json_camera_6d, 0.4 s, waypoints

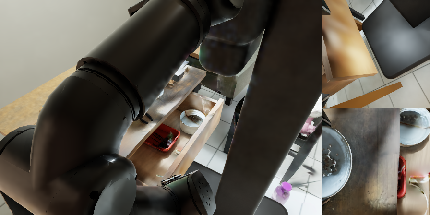R -39 -56 1014, -4 72 69, -56 56 -62, 99. L 17 267 717, -14 33 93, -91 33 -26, 107. Camera 642, 0 -75 -66
{"right": {"position": [-0.039, -0.056, 1.014], "rotation": [0.829, 0.407, -0.383, -0.557, 0.556, -0.616], "gripper": 0.099}, "left": {"position": [0.017, 0.267, 0.717], "rotation": [0.396, 0.882, -0.255, -0.907, 0.333, -0.256], "gripper": 0.107}}

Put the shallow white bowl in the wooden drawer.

{"right": {"position": [-0.042, -0.091, 0.984], "rotation": [0.828, 0.412, -0.380, -0.559, 0.552, -0.619], "gripper": 0.091}, "left": {"position": [0.011, 0.211, 0.693], "rotation": [0.534, 0.786, -0.312, -0.834, 0.428, -0.349], "gripper": 0.107}}
